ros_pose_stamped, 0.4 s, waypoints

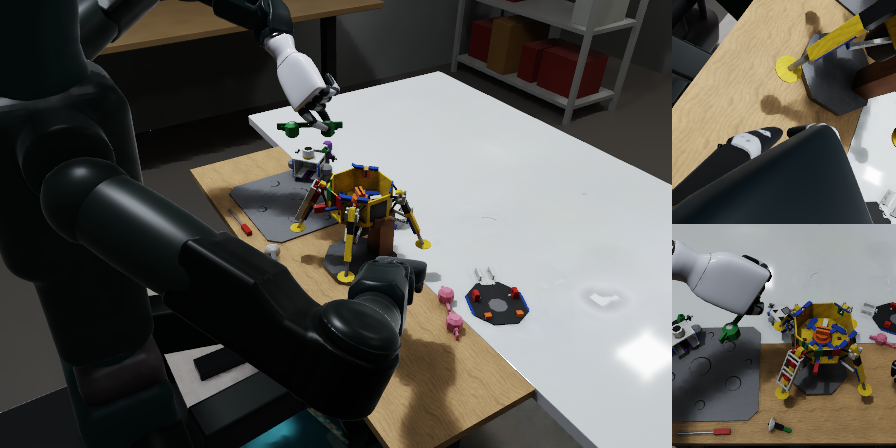R 401 -207 82, 4 59 -81, 85 40 34, 3, tips -32 70 211, -23 93 204, -28 67 143, -46 80 131, -69 90 130. L 484 88 257, 42 -30 -86, -53 -85 4, 27, tips 7 70 218, 1 117 214, 16 74 153, 34 84 140, 58 94 142. Camera -34 -789 747, 42 69 -58, 85 -52 -1
right_pose: {position: {x: 0.4012, y: -0.2070, z: 0.0824}, orientation: {x: -0.469, y: -0.826, z: -0.282, w: 0.133}}
right_gripper: {position: 0.0031}
right_thumb: {thumb_x: -0.0320, thumb_y: 0.0700, thumb_z: 0.2113}
right_index: {index_x: -0.0229, index_y: 0.0927, index_z: 0.2045}
right_middle: {middle_x: -0.0280, middle_y: 0.0668, middle_z: 0.1433}
right_ring: {ring_x: -0.0458, ring_y: 0.0799, ring_z: 0.1308}
right_little: {little_x: -0.0692, little_y: 0.0896, little_z: 0.1300}
left_pose: {position: {x: 0.4842, y: 0.0881, z: 0.2572}, orientation: {x: 0.928, y: -0.262, z: 0.250, w: 0.090}}
left_gripper: {position: 0.0272}
left_thumb: {thumb_x: 0.0068, thumb_y: 0.0695, thumb_z: 0.2184}
left_index: {index_x: 0.0015, index_y: 0.1169, index_z: 0.2138}
left_middle: {middle_x: 0.0157, middle_y: 0.0735, middle_z: 0.1529}
left_ring: {ring_x: 0.0342, ring_y: 0.0842, ring_z: 0.1405}
left_little: {little_x: 0.0582, little_y: 0.0942, little_z: 0.1422}

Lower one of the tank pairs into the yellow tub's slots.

right_pose: {position: {x: 0.4011, y: -0.2070, z: 0.0823}, orientation: {x: -0.469, y: -0.826, z: -0.282, w: 0.133}}
right_gripper: {position: 0.0004}
right_index: {index_x: -0.0229, index_y: 0.0931, index_z: 0.2047}
right_middle: {middle_x: -0.0279, middle_y: 0.0668, middle_z: 0.1431}
left_pose: {position: {x: 0.4952, y: -0.0587, z: 0.2361}, orientation: {x: 0.894, y: -0.370, z: 0.244, w: 0.069}}
left_gripper: {position: 0.0000}
